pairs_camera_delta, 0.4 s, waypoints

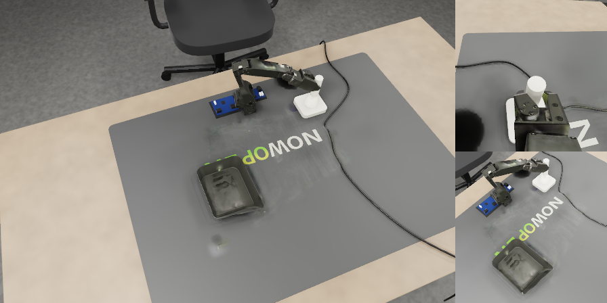R 223 -176 902, 86 21 47, 15 77 -62, 21. Camera 763, 0 -53 -85

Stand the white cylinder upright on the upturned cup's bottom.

position x=-2 y=+6 z=+10 rotation rx=+0.1 ry=+0.8 rz=-0.6 grip=-21
